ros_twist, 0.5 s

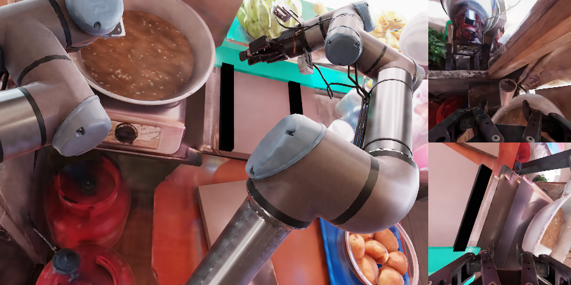R 724 -192 300, -6 62 -78, -45 68 58, 43. L 496 227 386, 36 35 -86, 92 4 40, 66. Camera -3 -1 1065, 49 -17 -85, 19 -93 30

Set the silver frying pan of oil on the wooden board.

right_twist: {linear: {x: 0.016, y: 0.069, z: 0.033}, angular: {x: 0.01, y: -0.03, z: 0.02}}
right_gripper: {position: 0.044}
left_twist: {linear: {x: 0.000, y: 0.000, z: 0.000}, angular: {x: 0.00, y: 0.00, z: 0.00}}
left_gripper: {position: 0.066}
